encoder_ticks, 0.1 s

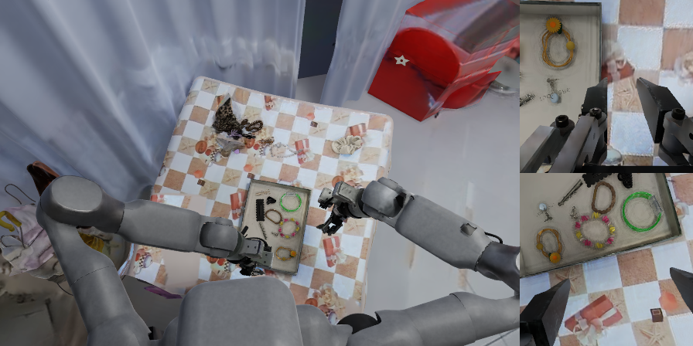R joints 62 12 -117 118 55 -35 -27, 371 -236 181, 17 35 -92, 91 -42 0, 84. L joints -35 -67 99 -119 -65 30 9, 235 -47 121, -14 -38 -92, -96 28 3, 25. Camera 27 -32 1415, 37 -2 -93, -8 -100 -1
2755,2186,716,3396,2670,1648,1737,84,1652,1282,3176,697,1311,2386,2151,25

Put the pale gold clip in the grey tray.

2755,2186,716,3396,2670,1648,1737,85,1624,1269,3195,688,1289,2367,2138,26
